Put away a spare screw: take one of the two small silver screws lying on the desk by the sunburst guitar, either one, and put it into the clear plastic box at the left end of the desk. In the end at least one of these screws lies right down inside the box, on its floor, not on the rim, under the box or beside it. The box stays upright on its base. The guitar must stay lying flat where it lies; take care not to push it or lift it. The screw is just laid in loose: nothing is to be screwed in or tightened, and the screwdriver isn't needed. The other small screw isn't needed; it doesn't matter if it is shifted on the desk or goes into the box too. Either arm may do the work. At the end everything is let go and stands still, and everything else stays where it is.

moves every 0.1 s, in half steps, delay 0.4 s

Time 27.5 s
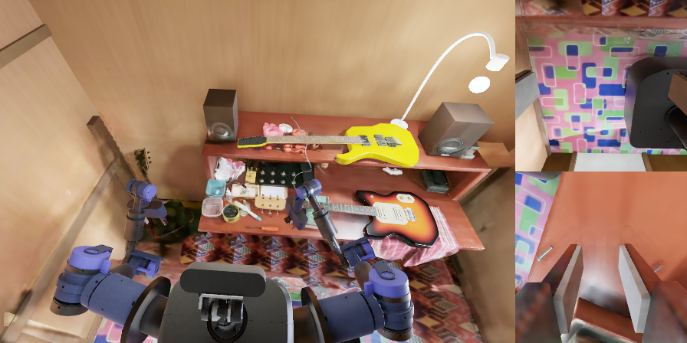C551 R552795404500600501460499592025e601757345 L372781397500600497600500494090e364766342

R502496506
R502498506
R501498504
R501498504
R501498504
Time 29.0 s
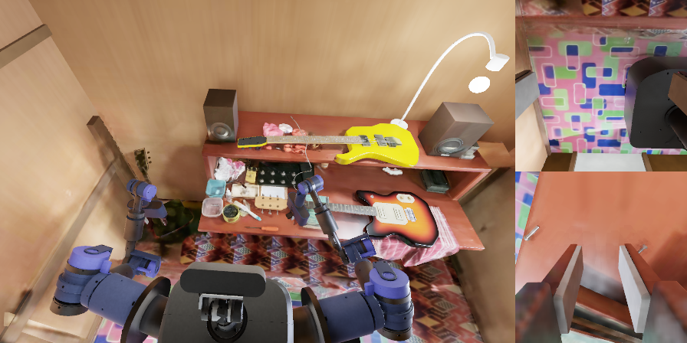C551 R554793408501600501460500591025e601755348 L372781397500600497600500494090e364766342

hold
R497504508500512500493
R495506515500526500493
R497504510500520500500
R497504510500522500500
R496506512500532500500
R494506513500534500500
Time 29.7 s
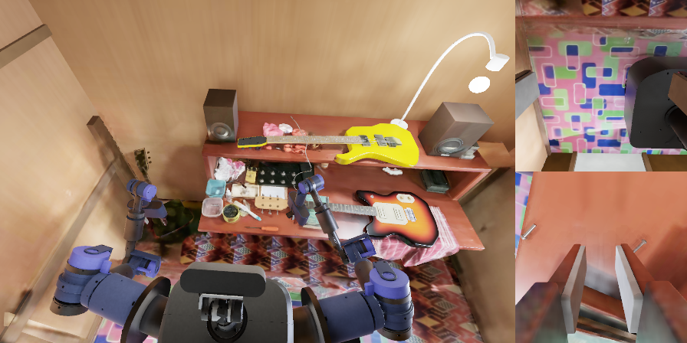C551 R554794409501600500469500595019e600754348 L372781397500600497600500494090e364766342

R494506513500534500500
R495506515500534500500
R495506515500534500500
R494510513500522500500
R496512512500510500500
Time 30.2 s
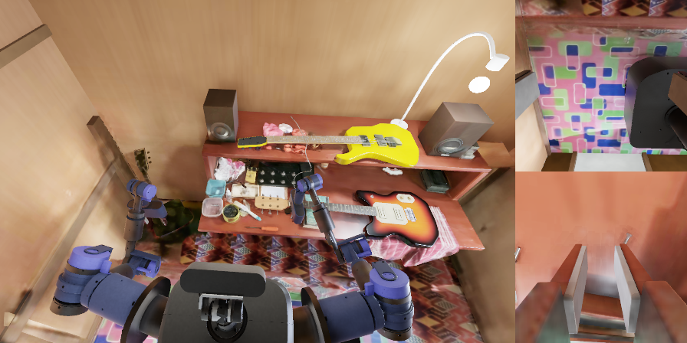C551 R553795412501600500497500600018e596755348 L372781397500600497600500494090e364766342

R496510512500508500500
R497506508500506500500
R498506505
R499510503
R501510502
